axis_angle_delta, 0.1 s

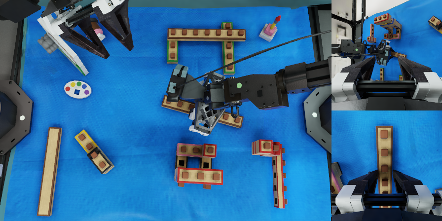R 22 -76 19, 7 26 -96, 96 -28 -1, 31. L 53 99 324, -60 -46 -65, -1 82 -57, 51. Camera -163 15 770, 23 -1 -97, 0 -100 1

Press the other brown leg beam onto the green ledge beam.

right position: 0.3 0.4 2.8; rotation: 0.79 -0.09 0.60 1.0; gripper: 0.0
left position: 0.0 0.0 0.0; gripper: 5.2
